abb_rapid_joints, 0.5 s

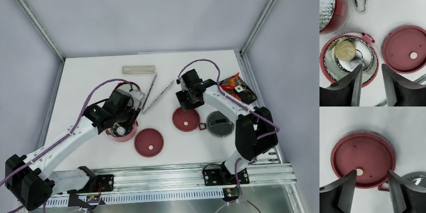R joints 23 98 70 -43 0 1, 323 -166 80, 32 13 -94, 37 -93 0, 54. L joints -39 76 60 -42 -1 0, 244 113 142, 44 -33 -83, -62 -78 -1, 34. Camera -86 -7 876, 47 -2 -88, -5 -100 -1
T_ROB_R: MoveAbsJ [22.9,97.6,70.2,-43.2,-0.1,1.3], vmax, fine, tool0;
T_ROB_R: g_MoveTo 53.9;
T_ROB_L: MoveAbsJ [-39.2,75.6,60.3,-42.0,-0.8,-0.2], vmax, fine, tool0;
T_ROB_L: g_MoveTo 34.0;

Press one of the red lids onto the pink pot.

T_ROB_R: MoveAbsJ [22.9,94.4,71.1,-37.5,-0.9,0.1], vmax, fine, tool0;
T_ROB_R: g_MoveTo 54.5;
T_ROB_L: MoveAbsJ [-61.6,83.1,49.5,-26.7,-2.8,-5.3], vmax, fine, tool0;
T_ROB_L: g_MoveTo 33.5;
